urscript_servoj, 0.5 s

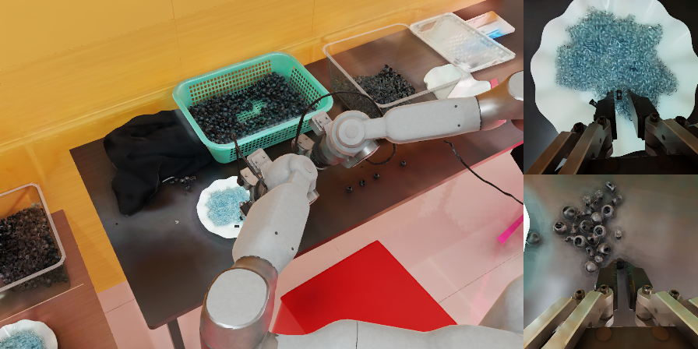R joints 30 82 -77 67 145 -29 52, 661 74 13, 42 9 -90, 21 -98 0, 12. L joints -29 -41 72 -94 -139 22 -60, 621 250 32, 47 8 -88, 18 -98 0, 14. Camera -50 591 1031, 57 -33 -75, -50 -87 0
servoj([0.5264, 1.4250, -1.3433, 1.1766, 2.5262, -0.4988, 0.9009]) # right
rq_move(226) # right
servoj([-0.5082, -0.7200, 1.2596, -1.6493, -2.4321, 0.3850, -1.0399]) # left
rq_move(220) # left

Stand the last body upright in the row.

servoj([0.5892, 1.3205, -1.3275, 1.3072, 2.5672, -0.5155, 0.9436]) # right
rq_move(244) # right
servoj([-0.5608, -0.7175, 1.2438, -1.6504, -2.4322, 0.5314, -0.9948]) # left
rq_move(186) # left
